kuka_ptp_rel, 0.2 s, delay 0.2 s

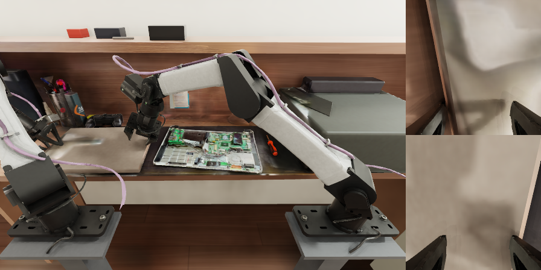R joints 60 149 131 -44 -2 58, 299 226 45, 20 44 -88, 10 -90 -43, 54. L joints 48 132 96 -70 24 53, 296 536 22, 14 -46 -88, -6 -89 46, 54. Camera -249 2 417, 84 0 -54, 0 -100 0

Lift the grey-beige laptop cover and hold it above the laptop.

R: PTP_REL {A1 0.04, A2 0.06, A3 0.22, A4 -0.34, A5 0.10, A6 0.29}
R: GRIP(54.3)
L: PTP_REL {A1 0.00, A2 0.03, A3 0.22, A4 -0.19, A5 0.01, A6 -0.02}
L: GRIP(54.2)
